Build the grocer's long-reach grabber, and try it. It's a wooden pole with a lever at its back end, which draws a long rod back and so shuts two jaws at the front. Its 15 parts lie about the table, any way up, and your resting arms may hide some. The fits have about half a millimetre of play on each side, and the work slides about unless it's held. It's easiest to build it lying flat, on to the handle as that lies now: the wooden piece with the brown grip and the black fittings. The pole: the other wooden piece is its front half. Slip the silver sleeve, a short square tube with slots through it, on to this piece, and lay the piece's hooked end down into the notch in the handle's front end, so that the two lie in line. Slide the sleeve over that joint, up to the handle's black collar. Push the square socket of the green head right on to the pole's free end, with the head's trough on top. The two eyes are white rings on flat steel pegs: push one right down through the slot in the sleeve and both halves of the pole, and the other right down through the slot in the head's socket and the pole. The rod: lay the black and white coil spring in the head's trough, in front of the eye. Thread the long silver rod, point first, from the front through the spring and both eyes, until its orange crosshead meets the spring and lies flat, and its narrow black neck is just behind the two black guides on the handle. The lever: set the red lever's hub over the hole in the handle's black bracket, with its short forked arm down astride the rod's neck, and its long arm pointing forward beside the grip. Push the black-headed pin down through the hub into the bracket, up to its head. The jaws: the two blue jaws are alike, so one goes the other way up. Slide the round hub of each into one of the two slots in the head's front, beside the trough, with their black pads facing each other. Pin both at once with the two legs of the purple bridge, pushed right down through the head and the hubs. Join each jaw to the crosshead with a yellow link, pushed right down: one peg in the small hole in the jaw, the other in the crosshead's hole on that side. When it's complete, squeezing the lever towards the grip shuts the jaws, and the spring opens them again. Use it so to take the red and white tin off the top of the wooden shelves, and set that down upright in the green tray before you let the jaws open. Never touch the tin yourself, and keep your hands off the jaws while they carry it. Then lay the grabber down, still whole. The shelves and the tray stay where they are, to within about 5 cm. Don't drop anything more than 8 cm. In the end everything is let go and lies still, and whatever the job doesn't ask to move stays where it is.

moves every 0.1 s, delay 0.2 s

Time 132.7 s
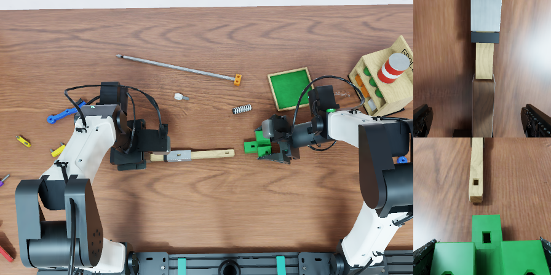C571 R525719320415552500497494600074 L452715316515599504504503400067

R496501488494500503490 L502508495496501497500
R496501489494500503490 L502508495496501498500
R496501491495500503490 L502508495495501498500
R497501492495500503490 L501508495495501498500
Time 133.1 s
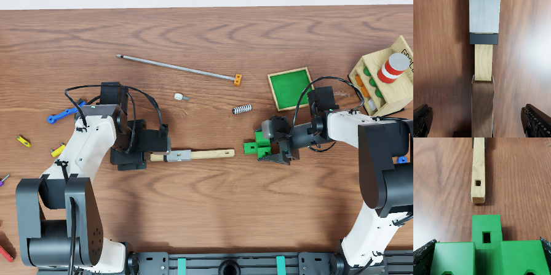C571 R525719319414552499497496600074 L452715316516599503504503400067

R497501492495500502490 L501508495495500498500
R497501492496500502490 L501508495495500498500
R497500493496500502490 L501508495495500498500
R497501492496500502490 L501508495495500498500
R497500492496500502490 L501508495495500498500
R497500492496500502490 L501506497497500498500
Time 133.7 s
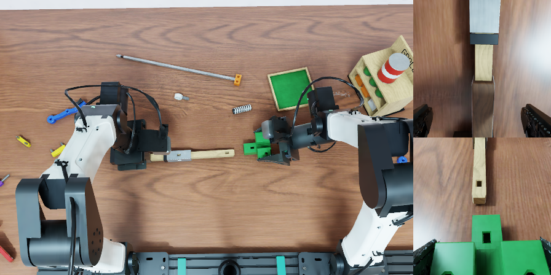C571 R525719319414551499497496600074 L452715315516599503504502400067

R497500492496500502490 L501503498
R497500492496500502490
R497500492496500502490 L500501498
R497500492496500502490 L500501498
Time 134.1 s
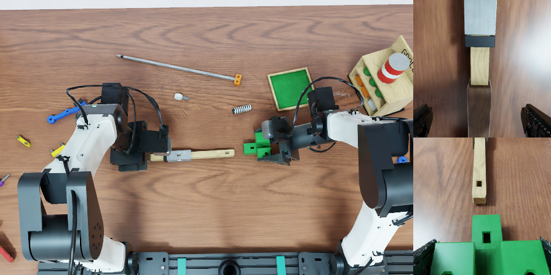C571 R525719319414551499497496600074 L452717315517599501504500400067

R497500494497500502490 L500501498
R498500497
L500501498
hold
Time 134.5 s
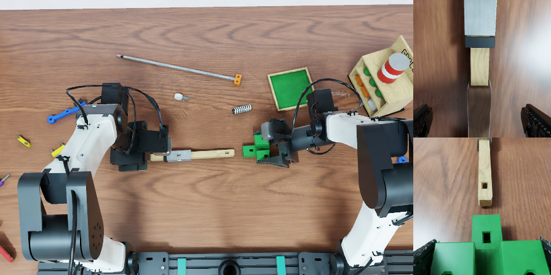C571 R524719317414550498497499600074 L452716315517599501504500400067

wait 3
L500505499
L500509499
L501514499
L501514500
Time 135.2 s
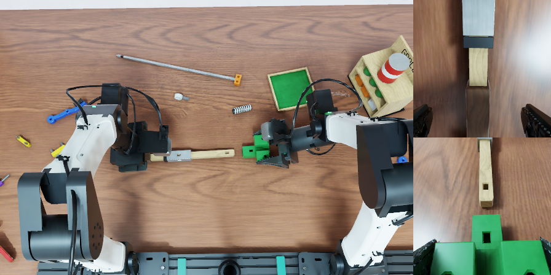C571 R524719317413550498497499600074 L452718314518598500504499400067

L502513499
L502510500
L502507500
L502507500
